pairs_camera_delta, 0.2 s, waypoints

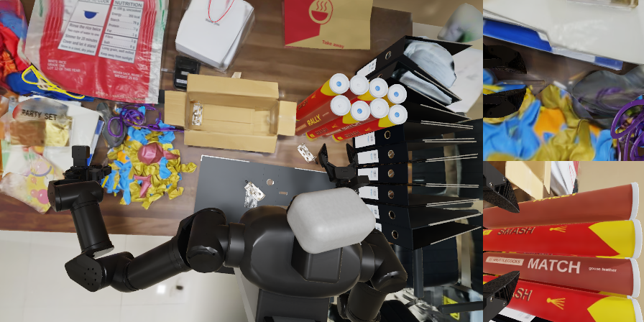R 380 -77 1008, -5 -94 34, 99 0 13, 92. L -591 27 1074, -10 -23 97, 99 9 12, 24. Camera 1158, 13 -7 -99

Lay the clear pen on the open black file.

L: position x=+0 y=-3 z=+4 rotation rx=+0.2 ry=-0.1 rz=+0.1 grip=-1
